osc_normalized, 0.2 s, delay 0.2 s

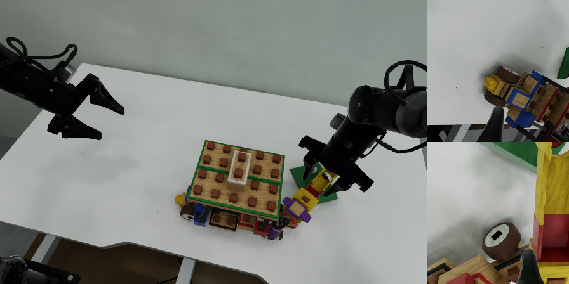R 311 -189 138, -15 10 -98, -56 -83 0, 46. L 312 262 225, 19 -61 -77, 47 -63 62, 73. Camera 21 -22 643, 56 12 -82, 21 -98 0

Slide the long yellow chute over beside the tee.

[-0.006, 0.000, -0.042, 0.000, 0.000, 0.000, 0.07, 0.000, 0.000, 0.000, 0.000, 0.000, 0.000, -0.47]
